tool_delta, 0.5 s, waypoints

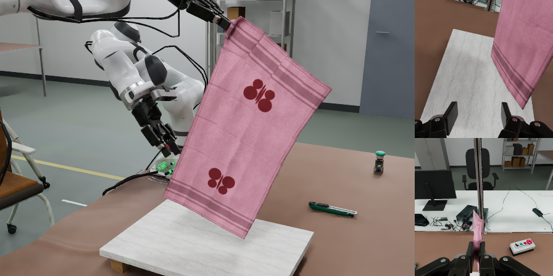R 44 81 1134, 76 53 -37, -44 0 -90, 11. L -104 458 1275, 54 74 -40, -37 -22 -90, 62. Camera 757, 0 31 95, 100 0 0

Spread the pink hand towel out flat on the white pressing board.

R500500501500499500489 L449608532529555505499
